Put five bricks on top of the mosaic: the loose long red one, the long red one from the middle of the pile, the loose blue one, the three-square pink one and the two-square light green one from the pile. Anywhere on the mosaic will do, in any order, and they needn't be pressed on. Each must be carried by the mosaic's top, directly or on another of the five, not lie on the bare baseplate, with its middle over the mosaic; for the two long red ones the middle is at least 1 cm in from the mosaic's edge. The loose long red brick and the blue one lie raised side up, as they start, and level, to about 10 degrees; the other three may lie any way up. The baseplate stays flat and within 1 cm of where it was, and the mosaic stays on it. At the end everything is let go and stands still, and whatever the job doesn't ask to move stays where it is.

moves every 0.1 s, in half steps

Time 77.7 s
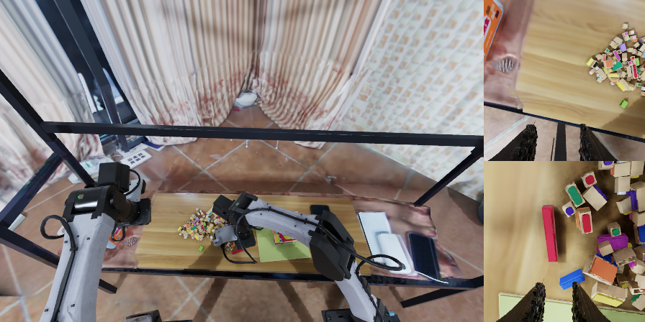C548 R503698325500600499474501597021 L427651326494593536598499519031

R487526485500486500500
R491528484500488500500
R493524484500492498500
R495520482500494498500
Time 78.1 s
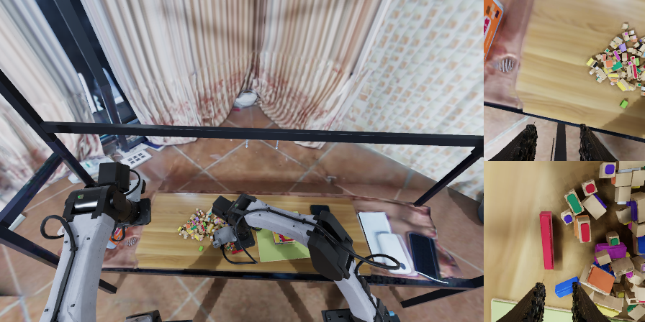C548 R502700326499600500471500596021 L427651326494593536598499519031

R495518482
R495516482
R497518482
R497516482
R497518482
R499518482
R499518482
R499518482
R499516482
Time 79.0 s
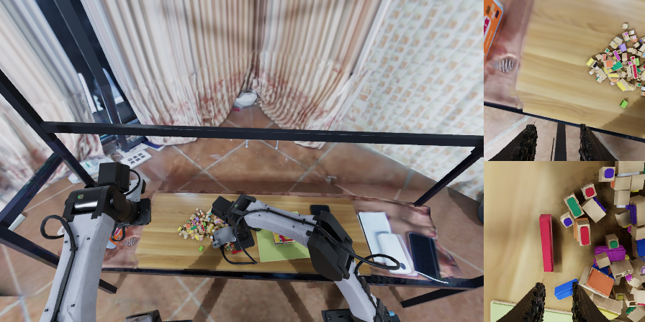C548 R502700325499600500471500596021 L427651326494593536598499519031

R499516482
R499514486
R498512490
R500512492
R500512490
R500512490
R500512490
R500512490
R500512490
R500512490
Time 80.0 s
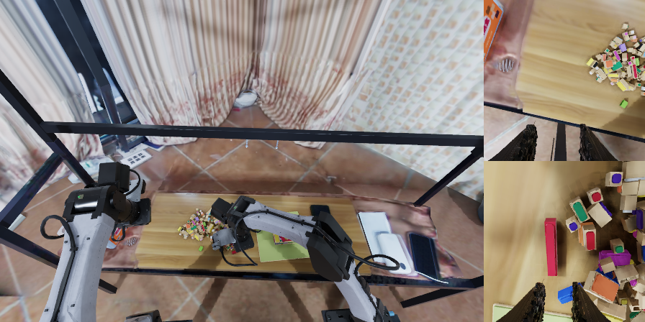C548 R501701325499600500470500595021 L427651326494593536598499519031

R500512490
R500510492
R500506496
hold
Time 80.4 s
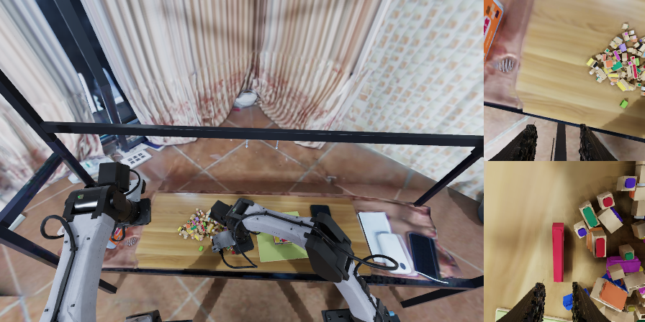C548 R501702323500600499469501595021 L427651326494593536598499519031

hold
hold
R500508498
R496518496
R496516496
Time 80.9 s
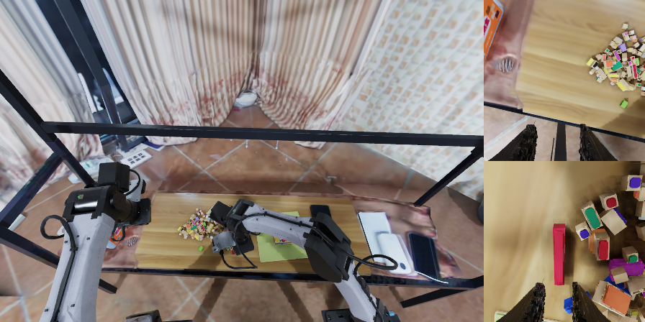C548 R501703323500600499469501595021 L427651326494593536598499519031

R494518498498498500500
R494516498
R494518500
R494512500
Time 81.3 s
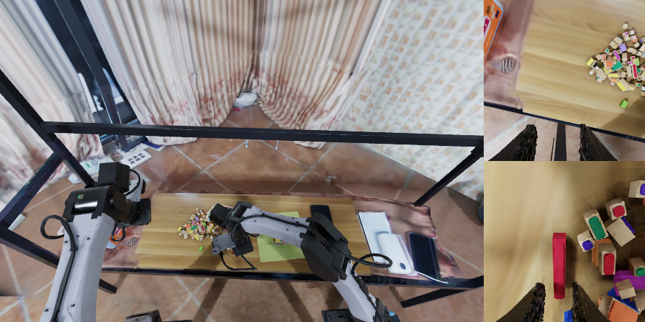C548 R501706323501600499468501595021 L427651326494593536598499519031

R496512500
R496514500
R496514498
R496512498
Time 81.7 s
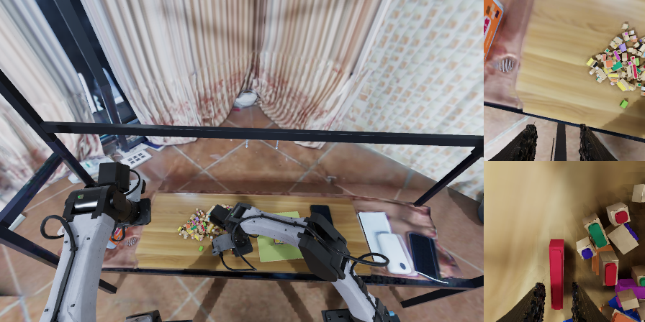C548 R501708323501600499468501595021 L427651326494593536598499519031

R496506498
R496502500
R496500500
R496500498
R496500498
R496498500
R496498500
R496498500
R496498500
R496498500
R496498500
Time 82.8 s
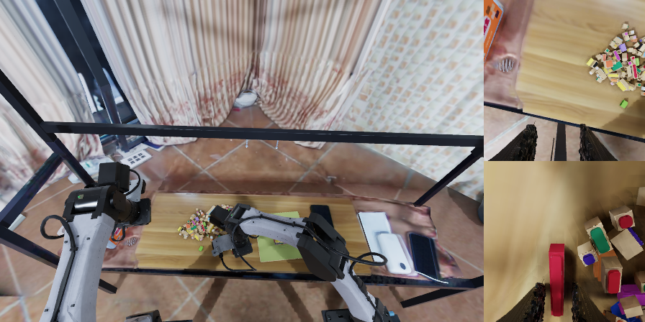C548 R501709323501600499468501595021 L427651326494593536598499519031

R496498500
R496498500
R496498500
R496496500
R496496500
R496496500
R496496500502500502495
R496496500502500502495
R496496502502500502494
R498496502502500502494
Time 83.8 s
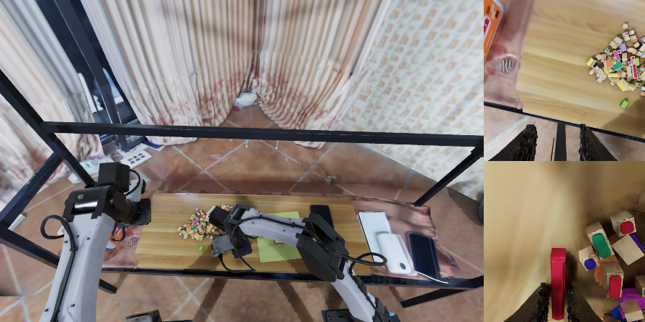C548 R500709323501600499468501595014 L427651326494593536598499519031

R500496502500500502494
R500496502500500500495
R502496502500500500495
R502496502500500500495
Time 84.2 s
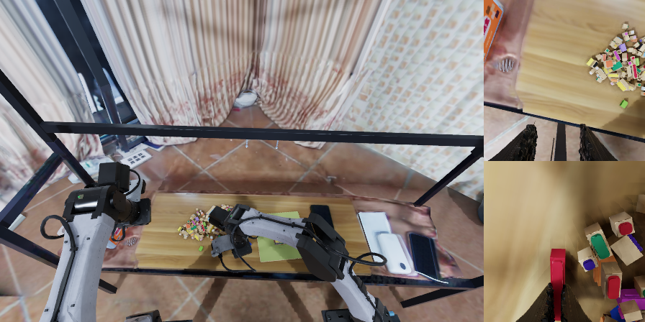C548 R500709323500600499468501595007 L427651326494593536598499519031

R502496502500500500495
R502496502500500500495
R502496502500500500495
R502496502500500500507
R502496502
R502496500
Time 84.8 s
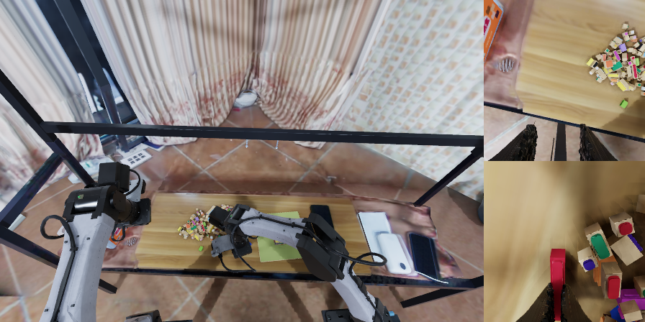C548 R500709323500600499467501595007 L427651326494593536598499519031

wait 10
R498482502502502504500
R494466504506502508500
R490442508507502512500
R486418509511502519500
R490404510511502519500
R496402510509502514500
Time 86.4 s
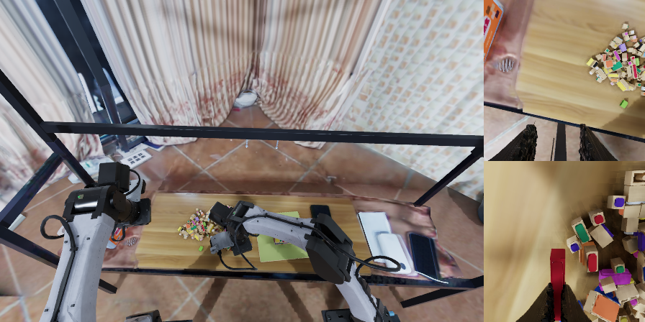C548 R498703323495600502467496594007 L427651326494593536598499519031

R528420511504510508500
R553432515502516502500
R569442515500518500500
R589452516498522498500
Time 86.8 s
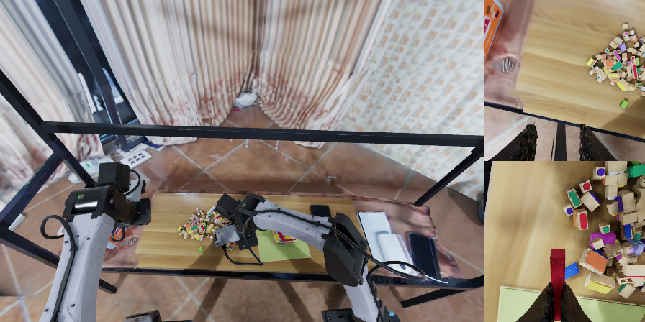C548 R503693325493600504470494595007 L427651326494593536598499519031

R596464512496524496500
R600470511496526496500
R576474508498522498500
R574478503498522498500
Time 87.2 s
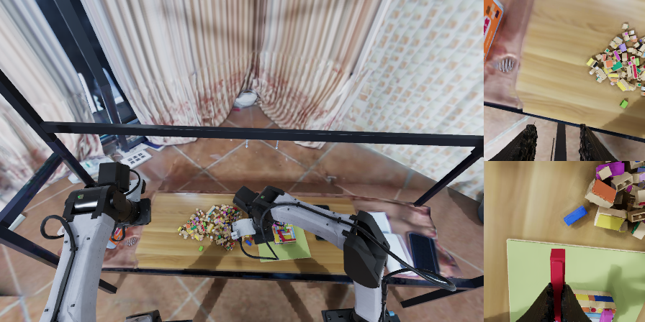C548 R518689327496600502481497598007 L427651326494593536598499519031

R578484500498524498500
R594488498498528498500
R572488499498524500500
R568486499500524500500
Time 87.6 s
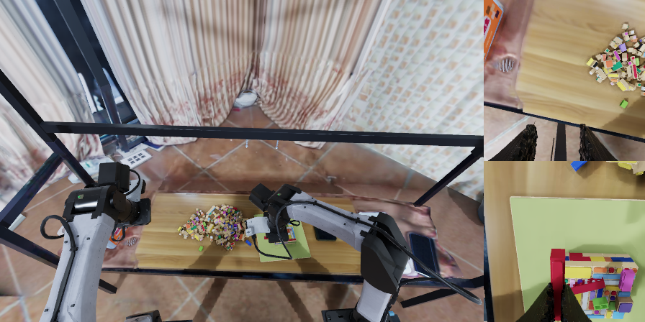C548 R530688327498600501490499599007 L427651326494593536598499519031

R570490495500526500500
R585494490498528498500
R584496508500534500500
R571498519500534500500
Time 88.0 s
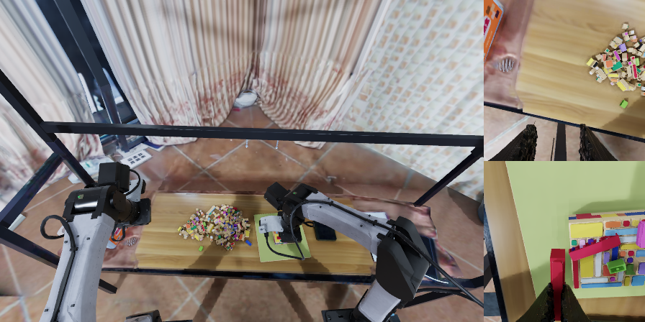C548 R542688327500600499502501600007 L427651326494593536598499519031

R553500518500530500500
R537512518502528500500
R527516515502526502500
R523520517504526502500
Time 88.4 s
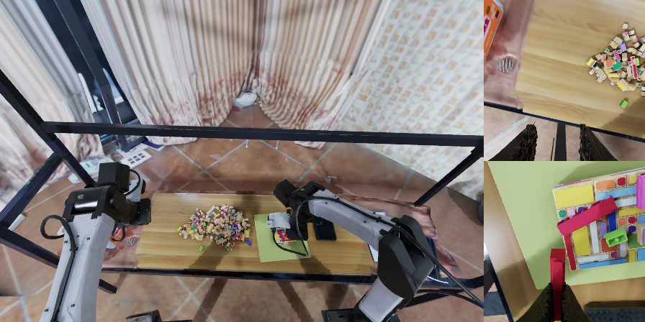C548 R548689328502600497512503599007 L427651326494593536598499519031

R517516523506524504500
R509516520506522504500
R503518518506520504500
R503520516506518502500
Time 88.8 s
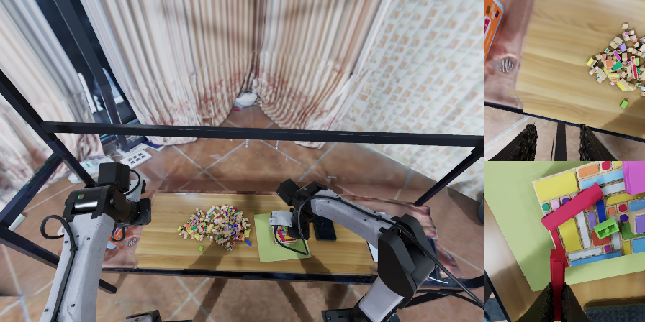C548 R551691330501600498520502598007 L427651326494593536598499519031

R503524514504518502500
R503522514504518502500
R503522512504516502500
R503522512502512502500
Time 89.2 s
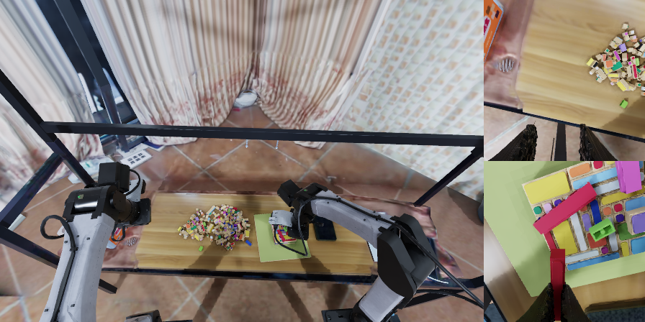C548 R551693331500600499523501597007 L427651326494593536598499519031

R502518510502510502500
R502516510502510502500
R502516508500510500500
R502516506500510500500
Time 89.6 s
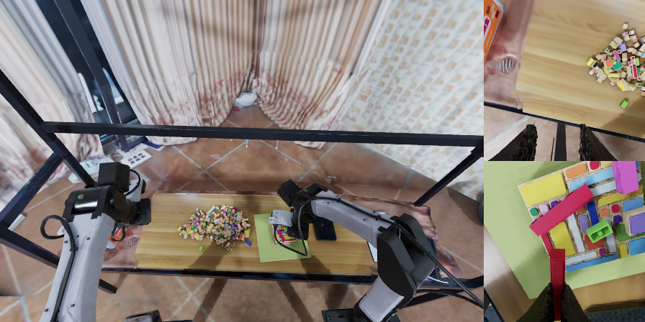C548 R551693331500600500524500597007 L427651326494593536598499519031

R502514506500510500500
R502514506500508500500
R502514506500508500500
R502514506500508500500
R502514506500508500500
R502514506500508500500
R502514506500508500500
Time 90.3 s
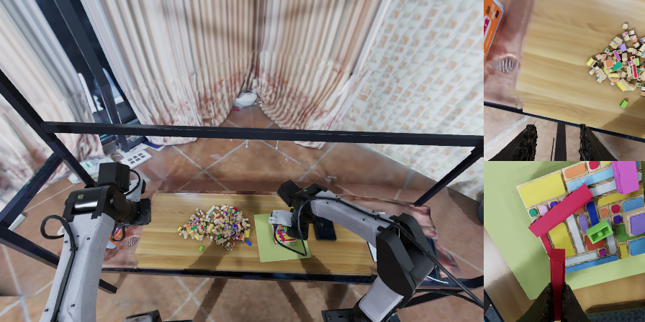C548 R551694331500600500524500597007 L427651326494593536598499519031

R504512506500508500500
R502508504
R502504502
hold
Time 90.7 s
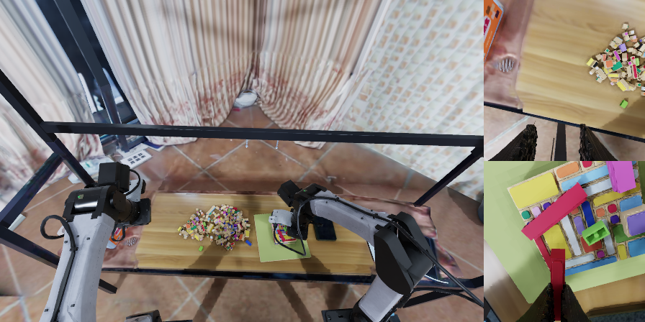C548 R551695332500600500527500596007 L427651326494593536598499519031

hold
hold
R502510502
R502518504
R502514506
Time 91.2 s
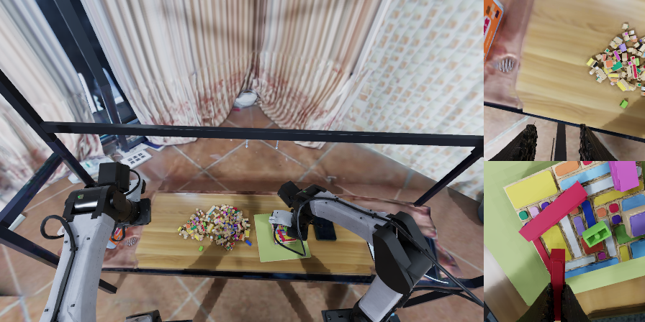C548 R551696332500600499528501596007 L427651326494593536598499519031

R500516506
R500514506
R500516506
R500518506
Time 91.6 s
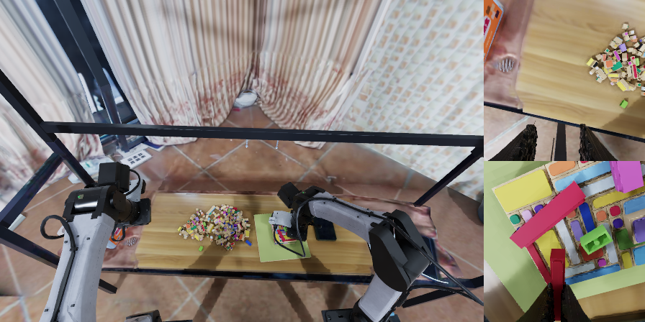C548 R552699333500600499528501596007 L427651326494593536598499519031

R498518506
R498516504
R498510504
R498504504
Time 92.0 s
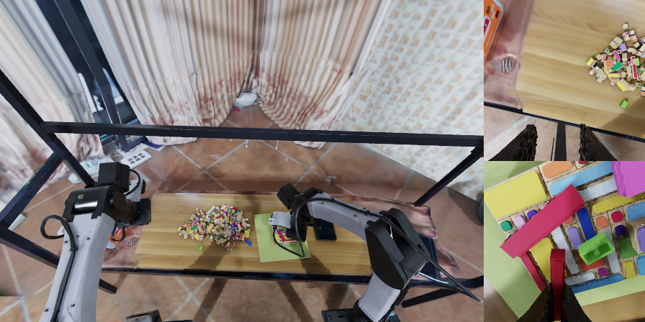C548 R551701333500600499529500596007 L427651326494593536598499519031

hold
hold
hold
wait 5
R500498500500498500514
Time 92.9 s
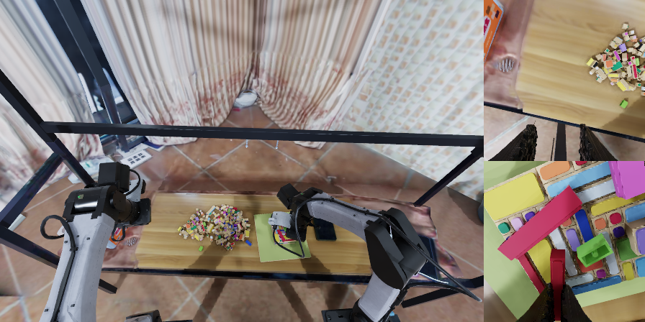C548 R551701333500600500529500596007 L427651326494593536598499519031

R500498500500498500511
R500498500500498502506
hold
hold
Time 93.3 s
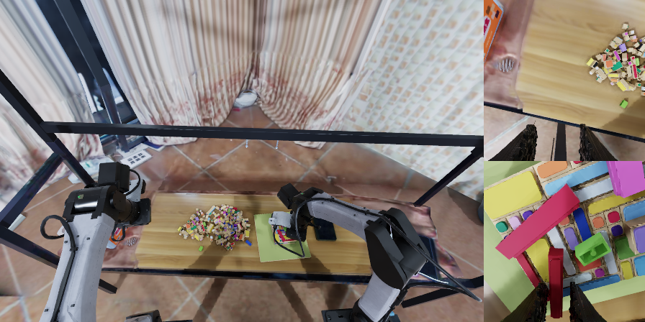C548 R552701333500600500529500596018 L427651326494593536598499519031

hold
R496484502506498504500
R494468504510498506500
R492446508518498511500
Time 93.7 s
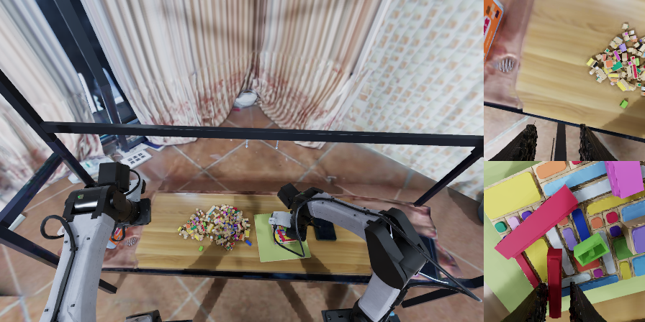C548 R552701334500600500529500596018 L427651326494593536598499519031

R489424512525498515500
R487426511523500515500
R488442509517500513500
R460468506506508506504
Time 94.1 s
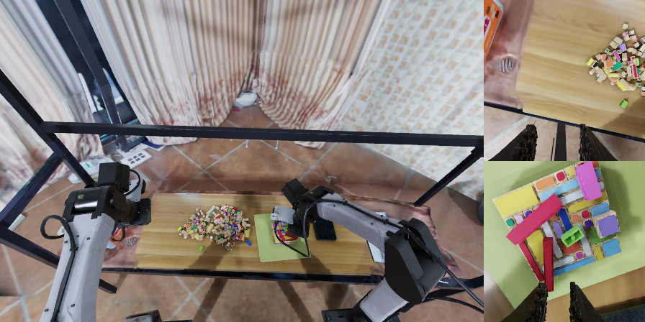C548 R550693335494599509529493595018 L427651326494593536598499519031

R432478507498518504500
R430478509498520504500
R420486496494522502500
R423488482488528497500
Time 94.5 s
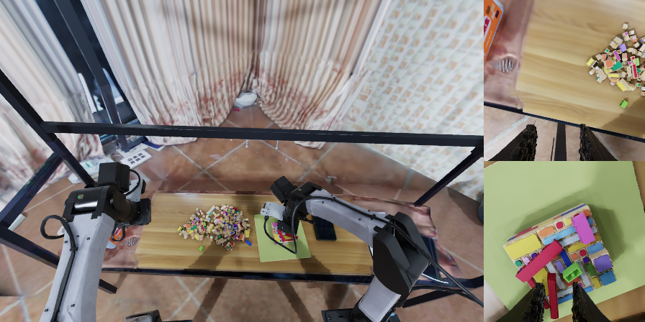C548 R542691338493599510534493594021 L427651326494593536598499519031

R411488482486530497500
R431488483490526498500
R437494475490526496500
R435500469488528493500
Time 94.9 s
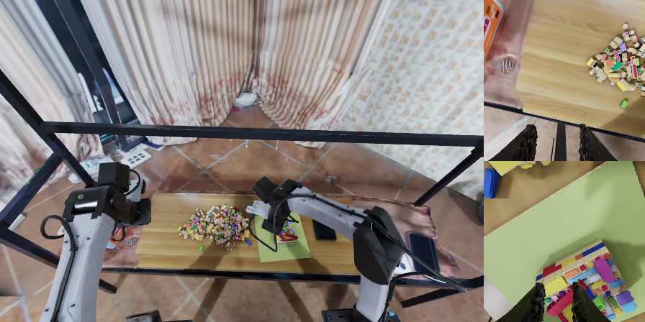C548 R528692337495600506544497590021 L427651326494593536598499519031

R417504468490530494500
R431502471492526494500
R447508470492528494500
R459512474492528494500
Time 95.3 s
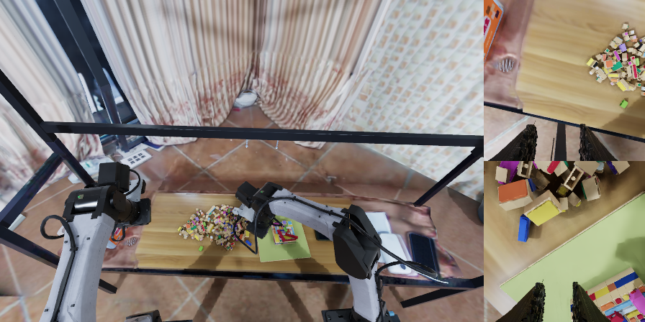C548 R518694334497600503553499585021 L427651326494593536598499519031

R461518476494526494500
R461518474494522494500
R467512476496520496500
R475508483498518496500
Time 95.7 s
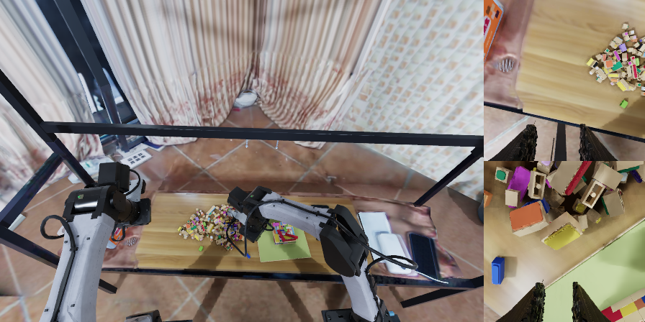C548 R513699332499600501560499580021 L427651326494593536598499519031

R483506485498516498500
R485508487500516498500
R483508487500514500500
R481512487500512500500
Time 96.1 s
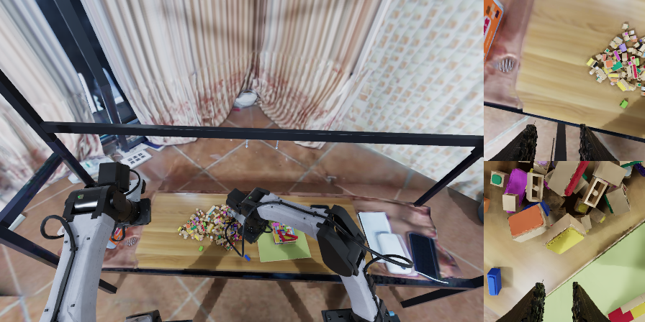C548 R513700331500600500565499576021 L427651326494593536598499519031

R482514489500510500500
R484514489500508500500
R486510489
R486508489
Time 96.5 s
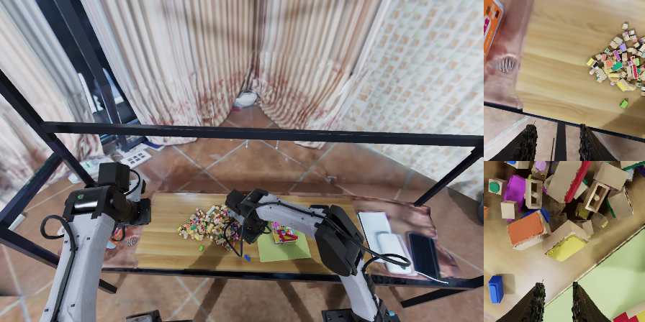C548 R512701331500600501567499574021 L427651326494593536598499519031

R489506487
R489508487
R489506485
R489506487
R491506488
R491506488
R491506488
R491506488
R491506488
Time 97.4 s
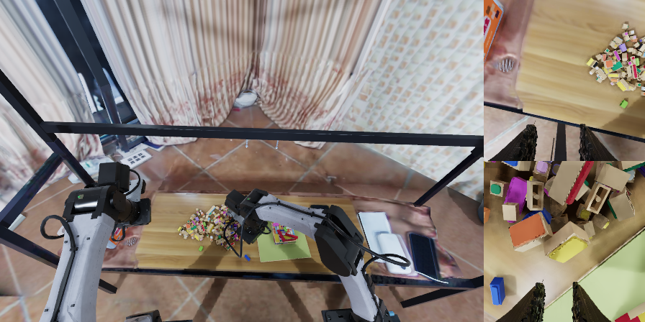C548 R511701331500600501568499573021 L427651326494593536598499519031

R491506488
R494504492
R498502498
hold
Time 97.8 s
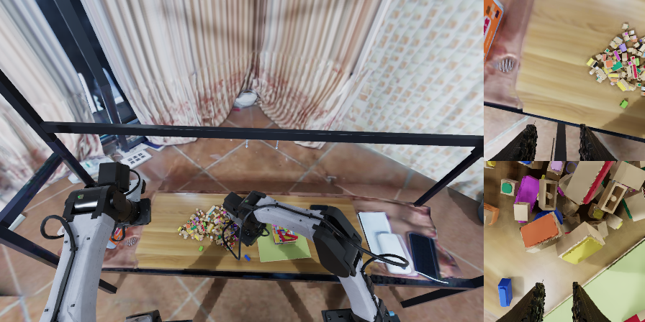C548 R510702330500600501568499573021 L427651326494593536598499519031

hold
R500496502
R498490502502500502500
R498482500504500504500
R498474498504500504500
R505472474502504502500
R512468453
R510468456502504502500
R496462460504506504500
